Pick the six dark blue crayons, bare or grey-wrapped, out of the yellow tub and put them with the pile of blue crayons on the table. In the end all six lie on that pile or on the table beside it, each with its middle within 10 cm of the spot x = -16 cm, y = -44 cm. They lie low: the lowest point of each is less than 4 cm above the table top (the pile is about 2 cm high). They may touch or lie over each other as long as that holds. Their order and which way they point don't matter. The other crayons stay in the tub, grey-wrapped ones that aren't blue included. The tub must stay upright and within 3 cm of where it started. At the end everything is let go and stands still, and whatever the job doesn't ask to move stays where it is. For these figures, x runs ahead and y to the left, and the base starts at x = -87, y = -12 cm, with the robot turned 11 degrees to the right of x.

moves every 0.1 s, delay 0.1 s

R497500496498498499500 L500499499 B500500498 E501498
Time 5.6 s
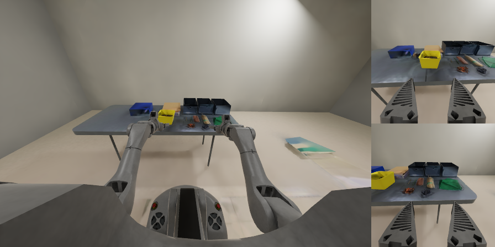C530 R569616442503546589600499498119e553591287 L451614447503544590600498498119e437590289 E500530

R494500493497495497500 L500499498
R489500486495490494492 L500498497
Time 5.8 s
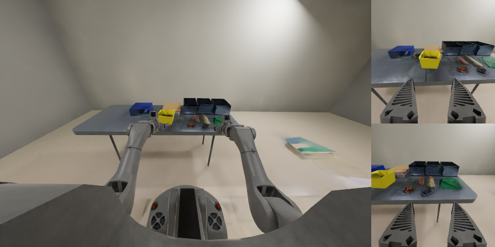C530 R568616441501548588600498500119e554591287 L451614447503543590600498498119e437590289 E500530

R487501481492487492493 L500498495
R484501474489483489489 L500497493
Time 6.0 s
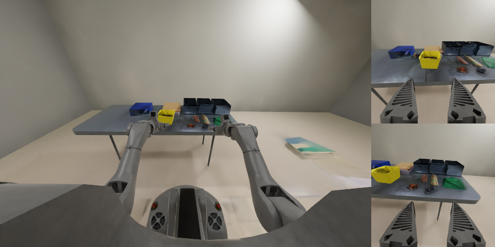C530 R565617437496552585599494508113e559592287 L451613446503543590600498498119e437590288 E500530

R481499469487480487492 L500497492
R484498468487480486488 L500496492
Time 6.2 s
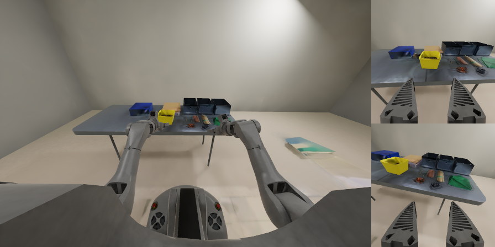C530 R559618431489560579597488523105e567591289 L451612445503543590600498498119e437591288 E500530

R486497469488480486493 L500496492
R487496469487480487489 L500496492
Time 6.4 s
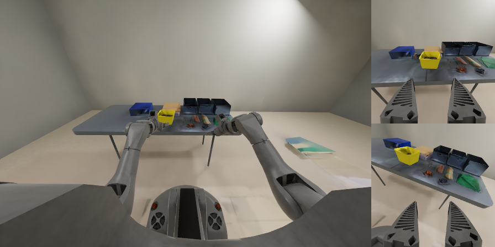C530 R553619424482568571590482540097e577587292 L451611443503543590600498498119e437591287 E500530

R499494485492490491492 L499499495
R501494480490487487500e558438532 L499499495
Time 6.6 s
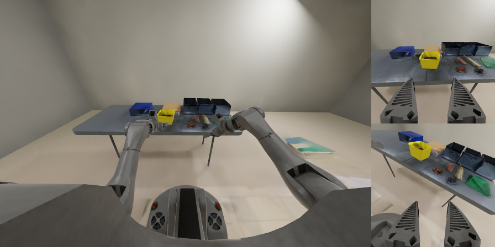C530 R548619419477573564584481551089e588581296 L451610442503543590600498497119e437591286 E500530

R496495471487482484492e549428536 L500497493
R500486476489481484492e532428537 L500496492
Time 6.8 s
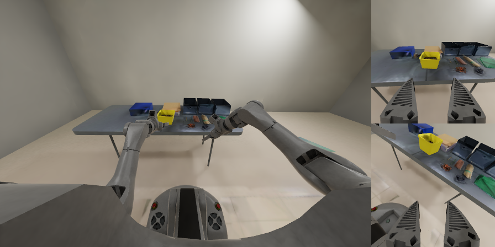C530 R543623411476581553575481564085e597571302 L451610441503543590600498498119e437592286 E500530

R496477484491481486489 L499496492
R483480482490479488493 L499496492
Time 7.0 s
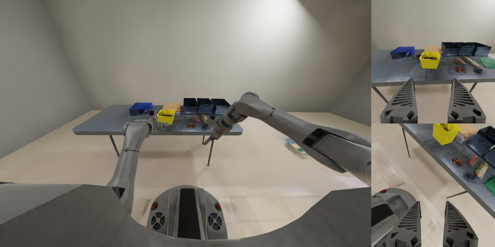C530 R543623404479589541562480576077e602557309 L451609440503543590600498497119e437592285 E500530

R478480482491479488489 L500496492
R474481482491479489492 L500496492
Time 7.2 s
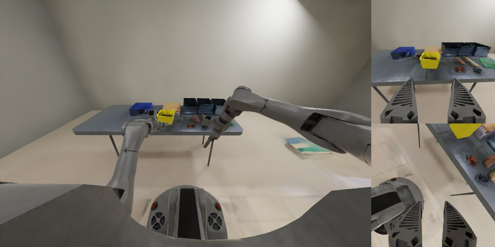C530 R540623397482594528548483586069e601547315 L451607438503543590600498497119e437592284 E500530

R472484480490478489488 L500496492
R472486479490478489492e466448526 L500496492
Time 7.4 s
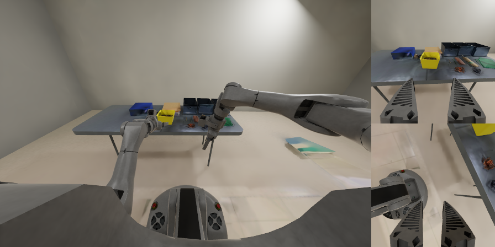C530 R535622391487598517533488594061e597537320 L451606437503543590600498497119e437593284 E500530

R474487482492481490492e466457521 L499497493
R476486487493484492495 L499498494
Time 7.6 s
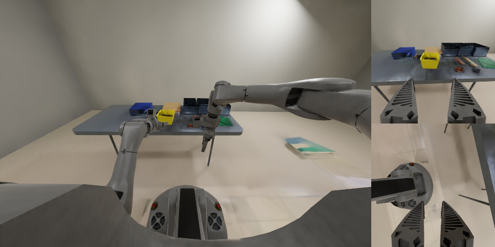C530 R531621385493600507518495598054e591529325 L451605436503543590600498497119e437593283 E500530

R483492490495488494495 L500499496
R487495493497491496500 L500499497
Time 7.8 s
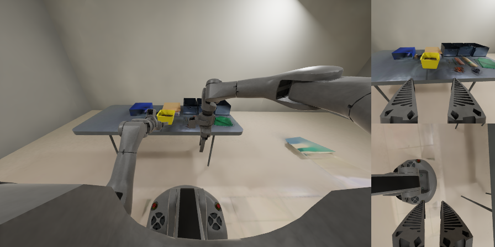C530 R527620382498600501508499600049e585523328 L451605435503543590600498498119e437593283 E500530

R493498497499496498500 L500500498
R497498500
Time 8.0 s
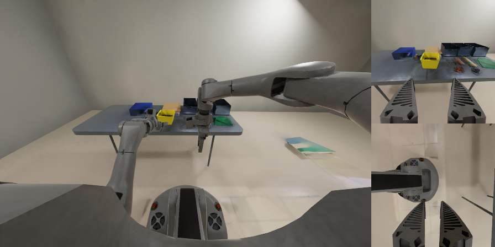C530 R525619381500600499503501600048e582522329 L451604435503543590600498498119e437593283 E500530

Re500495500
hold
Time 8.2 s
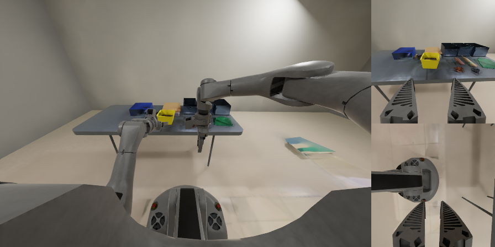C530 R525619381501600499503501600048e582521329 L451604434503543590600498498119e437593283 E500530

R500499502
hold
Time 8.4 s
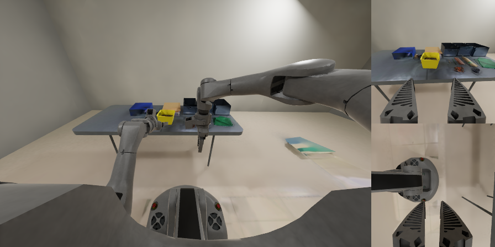C530 R525619381501600499503501600048e582521329 L451605434503543590600498498119e437593283 E500530

B504502500
B509505500
B513507500
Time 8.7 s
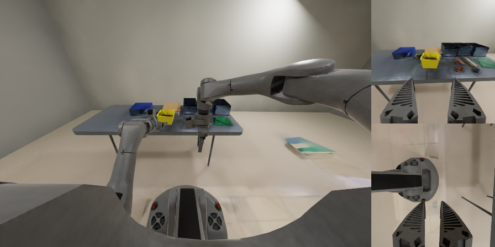C530 R525619381501600499503501600048e582521329 L451605434503544590600498498119e437593283 E500530

B516509499
B518511499
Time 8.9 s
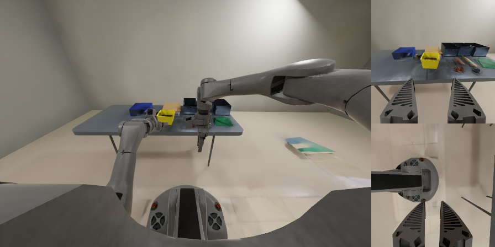C530 R525619381501600499503501600048e582521329 L451605434503544590600498498119e437593282 E500530

B518511499
B519512499
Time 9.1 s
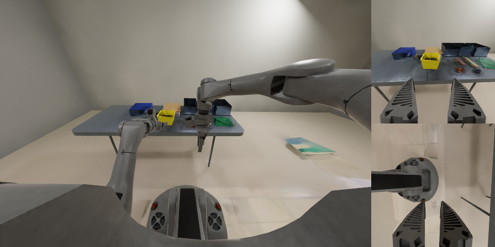C530 R525619381501600499503501600048e582520329 L451605434503544590600498498119e437593282 E500530

B519512499
B519512499
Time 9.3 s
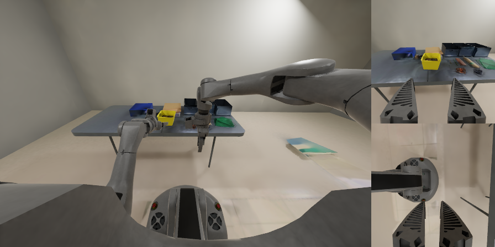C530 R525619381501600499503501600048e582520329 L451605434503544590600498498119e437593282 E500530

B519512499
B519512499
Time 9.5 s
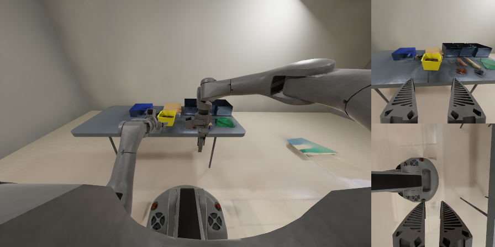C530 R525619381501600499503501600048e582520329 L451605434503544590600498498119e437593282 E500530

B519511499
B519511499
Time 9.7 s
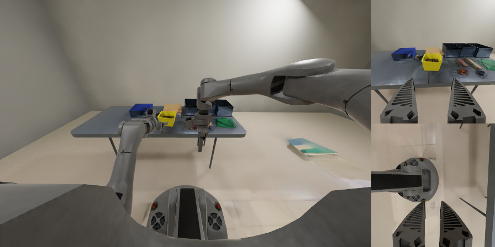C530 R525619381501600499503501600048e582520329 L451605434503544590600498498119e437593282 E500530

B519511499
B519512499
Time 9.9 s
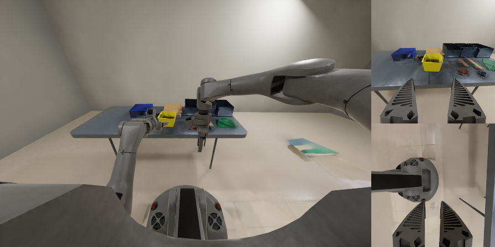C530 R525619381501600499503501600048e582520329 L451605434503544590600498498119e437593282 E500530

B519512499
B519512499
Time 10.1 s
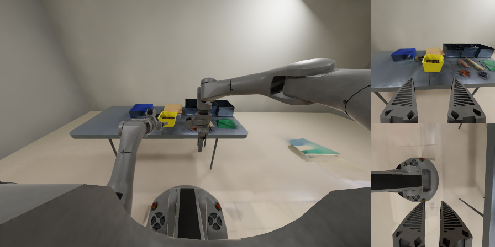C530 R525619381501600499503501600048e582520329 L451605434503544590600498498119e437593282 E500530

B519512499
B519512499
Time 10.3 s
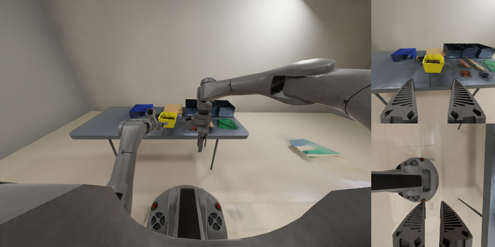C530 R525619381501600499503501600048e582520329 L451605434503544590600498498119e437593282 E500530

B519512499
B519512499
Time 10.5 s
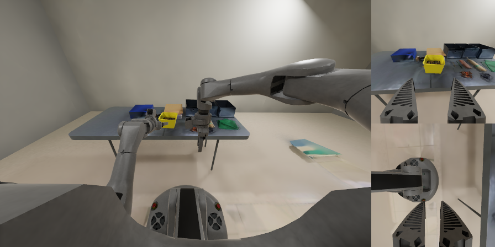C530 R525619381501600499503501600048e582520329 L451605434503544590600498498119e437593282 E500530

B519511499
B519511499
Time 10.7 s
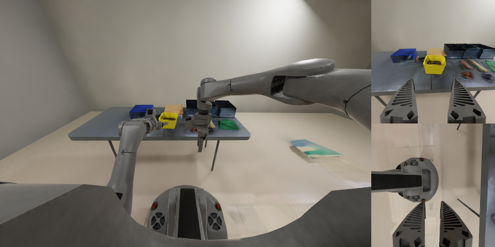C530 R525619381501600499503501600048e582520329 L451605434503544590600498498119e437593282 E500530

B519511499
B519512499
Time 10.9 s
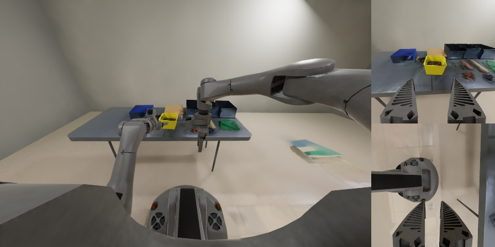C530 R525619381501600499503501600048e582520329 L451605434503544590600498498119e437593282 E500530

B519512499
B519512498
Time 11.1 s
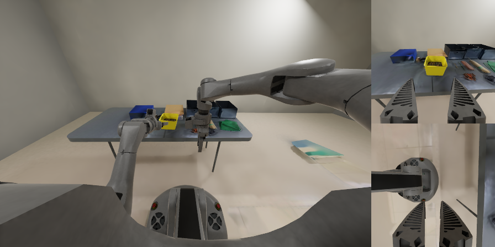C530 R525619381501600499503501600048e582520329 L451605434503544590600498498119e437593282 E500530

B519512498
B519512499
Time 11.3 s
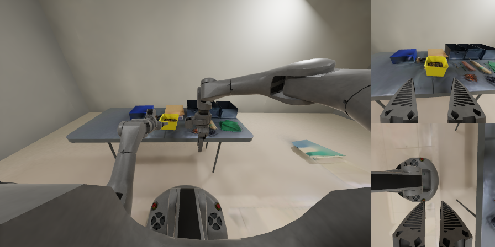C530 R525619381501600499503501600048e582520329 L451605434503544590600498498119e437593282 E500530

B519512499
B519512499
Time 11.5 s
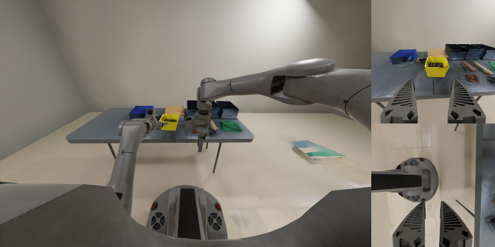C530 R525619381501600499503501600048e582520329 L451605434503544590600498498119e437593282 E500530

B519511499
B519511499
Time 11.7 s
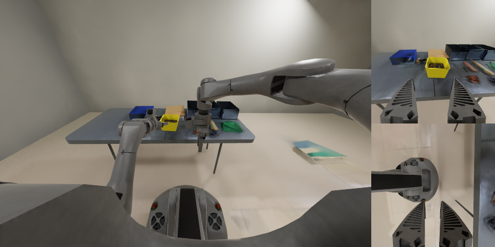C530 R525619381501600499503501600048e582520329 L451605434503544590600498498119e437593282 E500530

B519511499
B519512499
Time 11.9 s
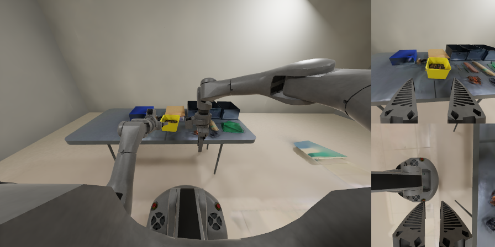C530 R525619381501600499503501600048e582520329 L451605434503544590600498498119e437593282 E500530

B519512499
B519512499
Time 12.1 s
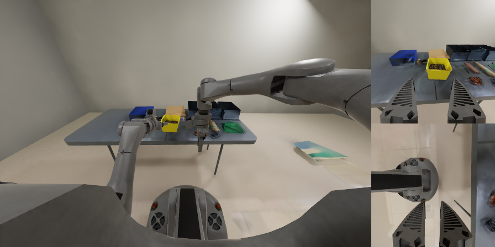C530 R525619381501600499503501600048e582520329 L451605434503544590600498498119e437593282 E500530

B519512499
B519512499
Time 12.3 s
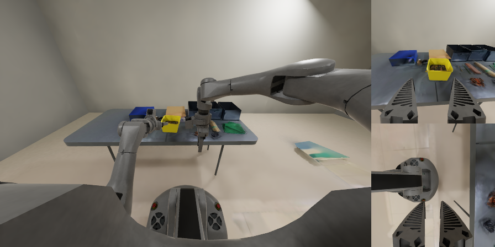C530 R525619381501600499503501600048e582520329 L451605434503544590600498498119e437593282 E500530

B519512499
B519512499
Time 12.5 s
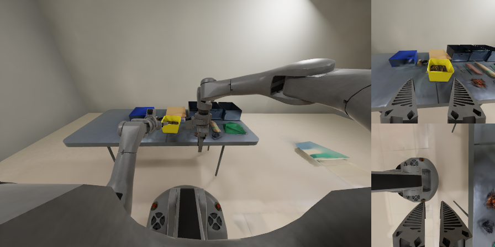C530 R525619381501600499503501600048e582520329 L451605434503544590600498498119e437593282 E500530

B519511499
B519511498
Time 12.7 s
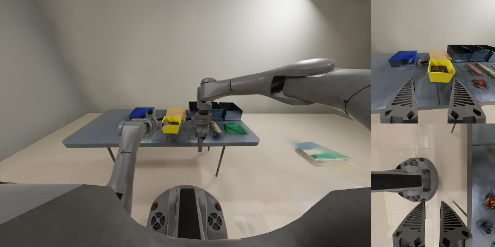C530 R525619381501600499503501600048e582520329 L451605434503544590600498498119e437593282 E500530

B519511498
B519512499
